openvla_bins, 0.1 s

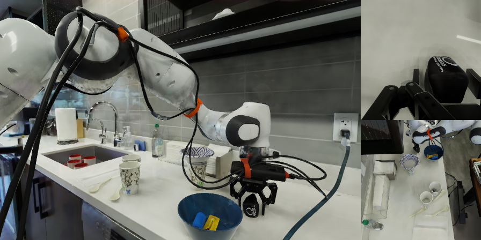R 230 293 572, -1 100 8, -93 -4 36, 66. Camera 359, -1 -100 -9

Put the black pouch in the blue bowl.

128 128 128 128 128 128 73
